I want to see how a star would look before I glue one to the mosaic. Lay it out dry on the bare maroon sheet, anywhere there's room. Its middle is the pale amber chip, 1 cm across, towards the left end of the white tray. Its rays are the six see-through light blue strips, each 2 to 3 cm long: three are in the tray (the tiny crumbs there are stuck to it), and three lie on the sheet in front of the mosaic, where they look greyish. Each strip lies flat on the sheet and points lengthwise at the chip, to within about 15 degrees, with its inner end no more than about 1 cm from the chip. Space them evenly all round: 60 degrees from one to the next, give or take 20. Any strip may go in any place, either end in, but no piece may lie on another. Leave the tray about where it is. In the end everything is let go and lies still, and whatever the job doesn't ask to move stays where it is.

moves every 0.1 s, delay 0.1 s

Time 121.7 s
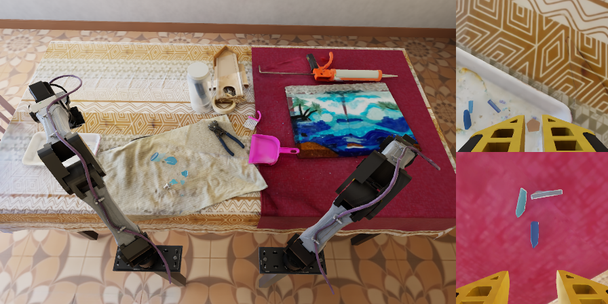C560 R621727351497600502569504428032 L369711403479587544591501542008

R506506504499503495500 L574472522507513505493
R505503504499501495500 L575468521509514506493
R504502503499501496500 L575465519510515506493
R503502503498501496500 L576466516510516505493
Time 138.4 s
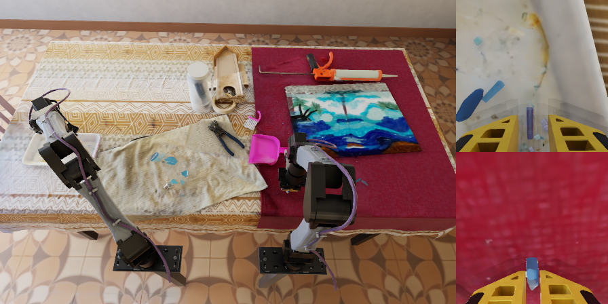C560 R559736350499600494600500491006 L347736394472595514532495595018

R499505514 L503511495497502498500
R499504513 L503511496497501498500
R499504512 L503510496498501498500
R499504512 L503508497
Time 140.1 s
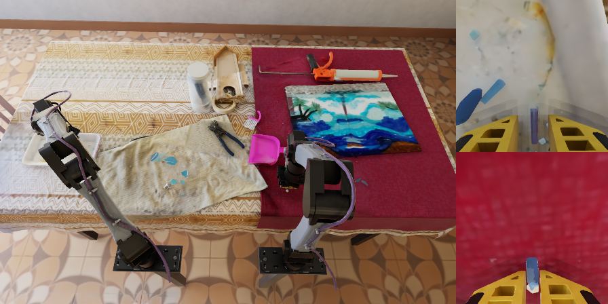C560 R559738354500600497599500490012 L347738392472595512532498595005

R500501500499500500507 L503501501500500499495
R500499498 L503501502
R500499498 L503501502
R500499498 L503501502
R500499498 L503501501
R500499498 L503501501
R500499498 L502501501
R500499498
R500499498
R500499498
R500499498
R500499498
R500499498
R500499498
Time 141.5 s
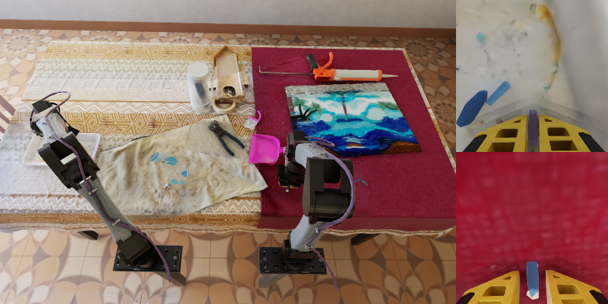C560 R559738354500600497599500490016 L347738392473595512532497595004

R500500498
hold
hold
hold
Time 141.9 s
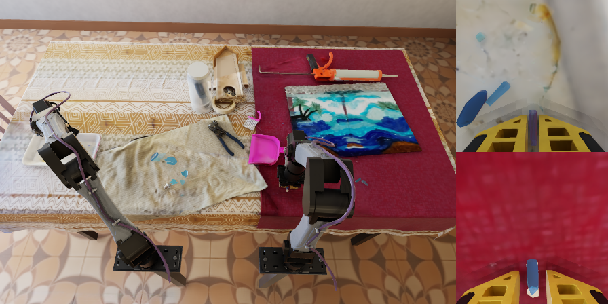C560 R559737354500600497599500490016 L347738392473595512532497595004

R500492502504500500500 L499490501502500502497
R500484505508500500500 L498480502503500503497
R500473507513500500500 L498466503505500505497
R501464508517500499500 L497453503507500507497
R500463504517500499500 L497441503509500508497
R500468499514500499500 L497430503511500510497
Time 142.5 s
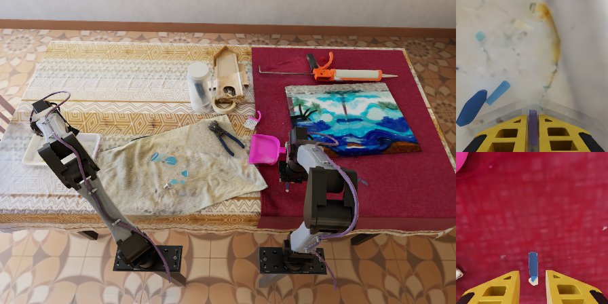C560 R559728358500599512599501490016 L348738391473596512532497595004

R520479496507506500500 L513414511513501511497
R539486496501511500500 L529403519514502513497
R564492498497523501514 L553402526514504512497
R578491504496531501514 L573407529513507510497
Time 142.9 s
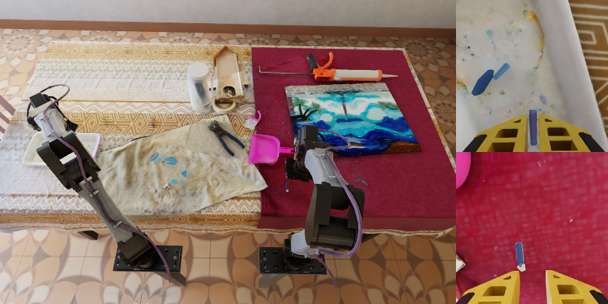C560 R569722357503599515597501477022 L355722395470593520535492593004

R583497507495538503510 L582427523510508508497
R584502505493542504500 L581444515507508507497
R580506502493543505500 L577463508504507505497
R576507501494542505500 L575472506503508505497
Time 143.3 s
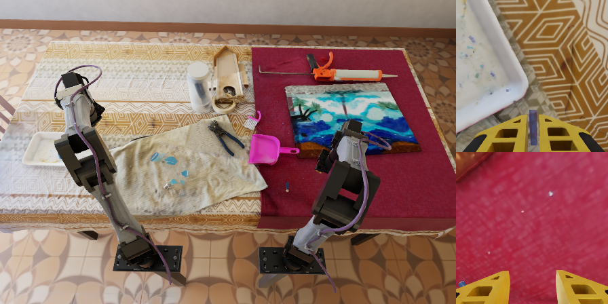C560 R601722360503600506575501434031 L389713404474593527550489586004

R565510499495535505500 L576476504503509505497
R557513498496528504500 L577474503504510505497
R542517497497518503500 L577471501505511505497
R532520497498511502500 L576469499506511505497
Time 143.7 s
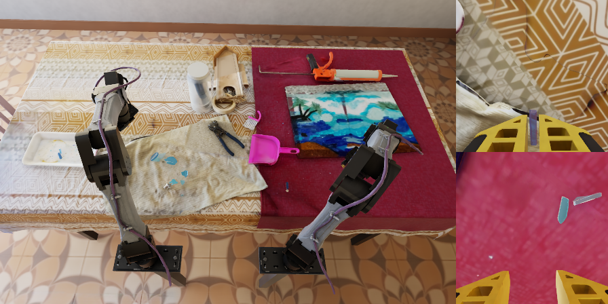C560 R619726361501600502556501417031 L414716406479595525561493579004

R519518497499506501500 L576471495506512505497
R512514499500503501500 L576472492506512505497
R509508500 L576474488505513505497
R508505502 L575474486505513504497
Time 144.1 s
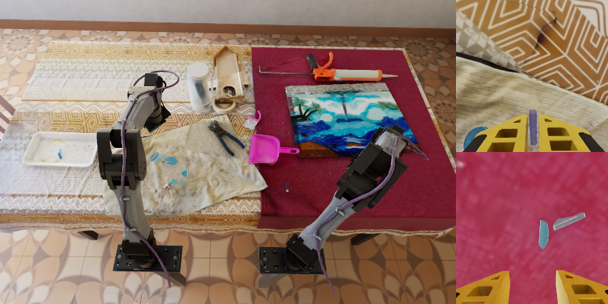C560 R622731360499600499553500415031 L446718404485595526576495564004

R509503502502502498500 L574472481506513504497
R509503502502502498500 L572471478507513503497
R509503502502501498500 L571471474507513503497
R508503502502502498500 L570469472507514502497
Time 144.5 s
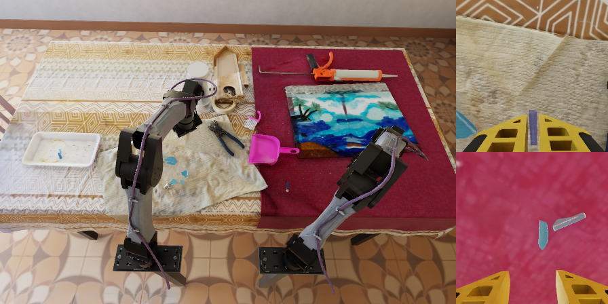C560 R622731360499600499552500415031 L474719397489596526588497548004

R508503503502501498500 L569469470507513501497
R506502503 L568469469507513501497
R504501502 L568469468508513500497
R502500502 L569470468508513500497
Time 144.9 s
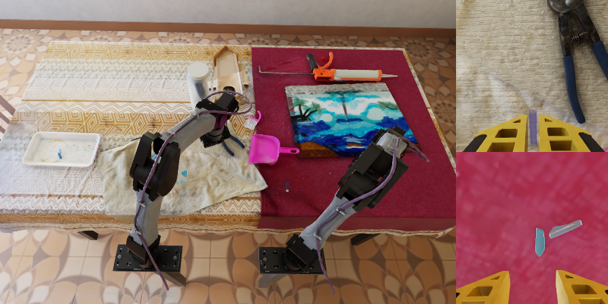C560 R624731360500600500552500414031 L496718385493596525594498533004

L568476465508512500497
L566482463506512501497
L563489459505511502497
L561491457505510502497
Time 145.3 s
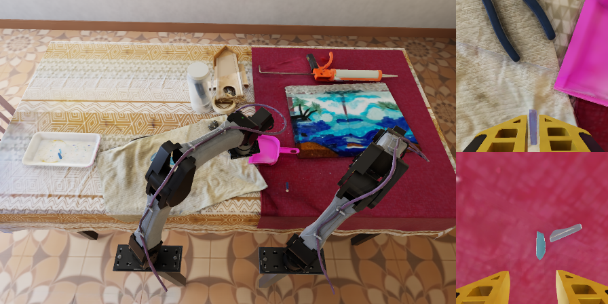C560 R624731360500600501552501414031 L524717369499596527599497513004

L558491454505509501497
L557490452505508500497
L552493452505507500497
L548496453506506500497
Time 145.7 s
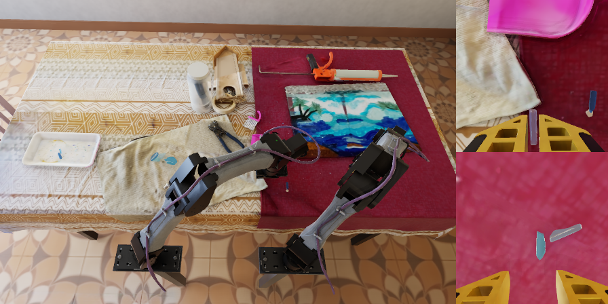C560 R624731360500600501552501414031 L545720350502597526600498499004

L538503460506504500497
L530508468506502500497
L520511483506500500497
L515511495506498499497
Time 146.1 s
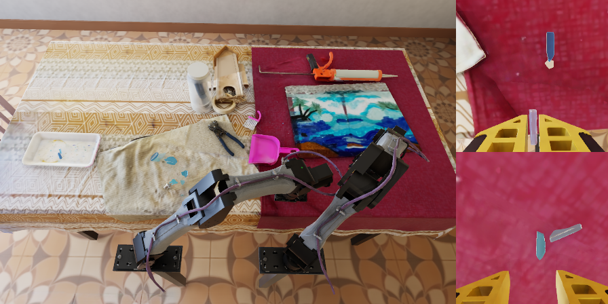C560 R624731360500600501552501414031 L554728338501597524600500494004

L510504504507498497497
L511496507508498495497
L511488508508499494497
L508487507508499495497
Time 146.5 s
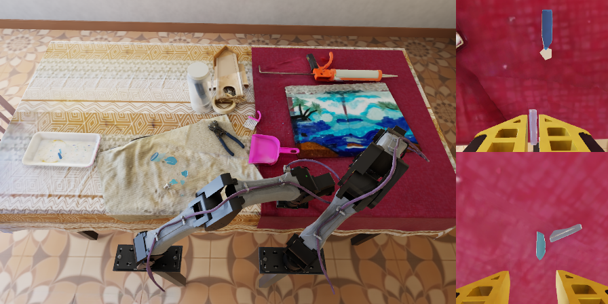C560 R624731360500600501552501414031 L555733337500597524600501495004

L506487506507499496497
L505487506507500497497
L504487505507500497497
L504487505507500497497
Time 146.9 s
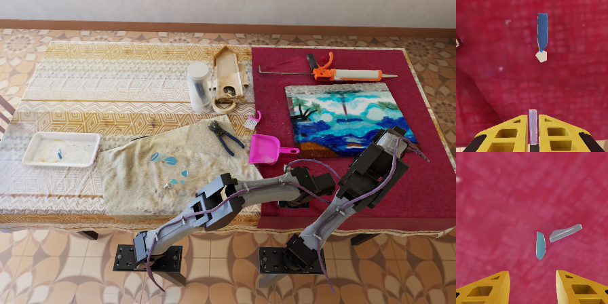C560 R624731360500600501552501414031 L556733337501597525600501496004

L504488504506500497497
L503488503504500497497
L502488503503500498497
L501488502
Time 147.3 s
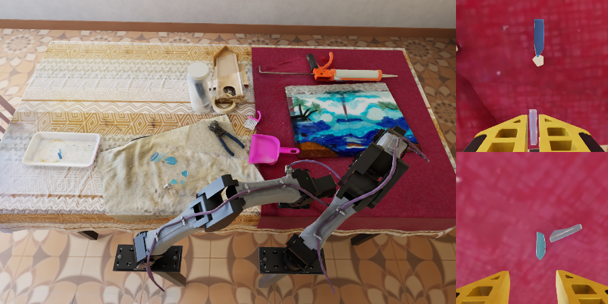C560 R624731360500600501552501414031 L556733338501596530600501495004

L501488502
L502489501
L502489500
L501492500
